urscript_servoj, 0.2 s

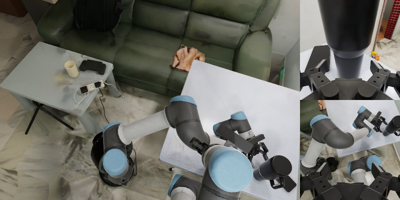R joints -181 -132 63 -43 -90 17, 44 -117 945, 37 0 -93, -27 -96 -11, 85. L joints -242 -33 80 -173 -152 50, 284 -474 364, -66 -65 -37, -71 71 0, 85. Camera -197 -6 1645, 45 16 -88, 34 -94 0
servoj([-3.1509, -2.3037, 1.1008, -0.7510, -1.5685, 0.2899]) # right
rq_move(0) # right
servoj([-4.2302, -0.5725, 1.3924, -3.0266, -2.6595, 0.8748]) # left
rq_move(1) # left

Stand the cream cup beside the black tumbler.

servoj([-4.1883, -0.6274, 1.4367, -2.9561, -2.6828, 0.9432]) # left
rq_move(0) # left
